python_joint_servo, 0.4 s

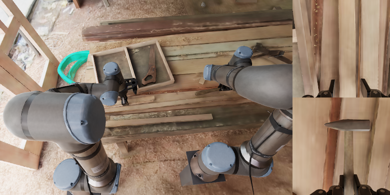R joints -101 -103 -123 -43 92 73, 435 -519 26, 1 3 -100, -99 -10 -1, 18. L joints -99 -101 -127 -40 84 77, 414 75 24, 0 -10 -99, -100 -6 1, 44. Camera -138 -11 967, 51 -3 -86, -11 -99 -2
right.servo_j([-1.760, -1.797, -2.154, -0.755, 1.600, 1.272])
right.gripper.move(0.018)
left.servo_j([-1.731, -1.761, -2.225, -0.705, 1.472, 1.342])
left.gripper.move(0.044)

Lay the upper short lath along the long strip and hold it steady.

right.servo_j([-1.758, -1.840, -2.170, -0.697, 1.599, 1.274])
right.gripper.move(0.003)
left.servo_j([-1.731, -1.762, -2.224, -0.707, 1.472, 1.353])
left.gripper.move(0.004)
